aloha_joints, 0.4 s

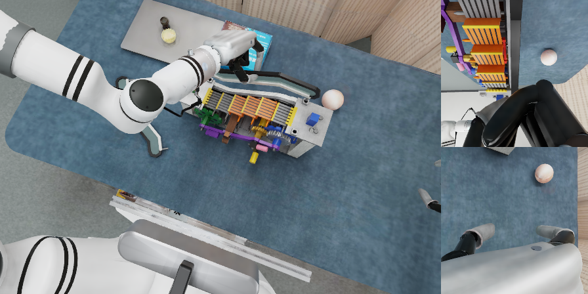R joints 26 -62 -25 -93 -70 102 6, 349 -407 219, 44 40 -81, 88 -1 47, 55, tips 2 90 132, -7 137 148, -14 81 85, -30 80 74, -46 82 66. L joints -71 -73 -29 -112 -6 59 41, 451 15 236, -6 -76 -64, 100 -8 0, 8, tips 6 100 114, 27 109 140, 22 86 74, 40 82 70, 57 84 62. Camera 138 -5 751, 24 8 -97, 33 -94 1
[-1.233, -1.274, -0.504, -1.955, -0.102, 1.030, 0.708, 0.08, 0.006, 0.100, 0.114, 0.027, 0.109, 0.140, 0.022, 0.086, 0.074, 0.040, 0.082, 0.070, 0.057, 0.084, 0.062, 0.446, -1.080, -0.431, -1.620, -1.226, 1.772, 0.101, 0.56, 0.002, 0.090, 0.132, -0.007, 0.137, 0.148, -0.014, 0.081, 0.085, -0.030, 0.080, 0.074, -0.046, 0.082, 0.066]

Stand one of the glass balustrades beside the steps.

[-1.222, -1.293, -0.496, -1.931, -0.085, 1.013, 0.704, 0.00, 0.006, 0.100, 0.114, 0.027, 0.110, 0.140, 0.022, 0.086, 0.074, 0.040, 0.082, 0.070, 0.057, 0.084, 0.062, 0.446, -1.080, -0.431, -1.620, -1.226, 1.772, 0.101, 0.62, 0.002, 0.090, 0.132, -0.007, 0.137, 0.148, -0.014, 0.081, 0.085, -0.030, 0.080, 0.074, -0.046, 0.082, 0.067]
